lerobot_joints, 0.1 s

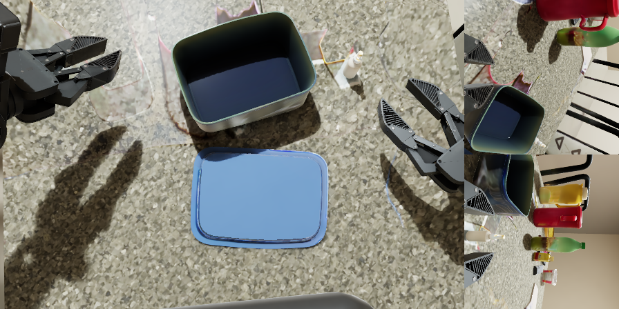R joints 26 -33 -2 -97 -28 -15 31, 427 -264 98, 80 57 -17, 58 -82 1, 50. L joints -1 39 -5 -124 34 53 -26, 468 157 145, 56 -63 -54, -68 -72 14, 27. Camera 145 4 894, 23 -3 -97, -1 -100 2
{"right_j1.pos": 25.8, "right_j2.pos": -33.3, "right_j3.pos": -2.3, "right_j4.pos": -97.1, "right_j5.pos": -27.6, "right_j6.pos": -15.0, "right_j7.pos": 30.7, "right_grip.pos": 46, "left_j1.pos": -0.8, "left_j2.pos": 39.3, "left_j3.pos": -4.7, "left_j4.pos": -123.6, "left_j5.pos": 33.9, "left_j6.pos": 53.4, "left_j7.pos": -25.8, "left_grip.pos": 25}

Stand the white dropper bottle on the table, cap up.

{"done": true}
